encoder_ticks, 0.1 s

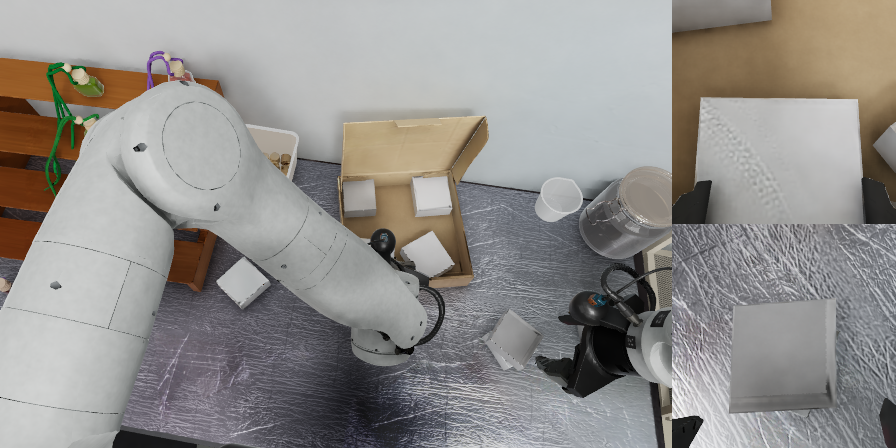R joints -40 9 17 -129 45 43 33, 283 -270 134, 17 27 -95, 84 -54 0, 75. L joints 176 91 -131 -102 -162 -38 51, 394 -13 34, 56 5 -83, 9 -100 0, 58. Camera 106 9 815, 40 7 -91, 17 -99 0
1589,2145,2244,583,2557,2541,2425,75,4050,3089,555,889,209,1619,2625,58

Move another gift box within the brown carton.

1589,2145,2244,583,2557,2541,2425,76,4033,3081,547,877,205,1628,2630,53
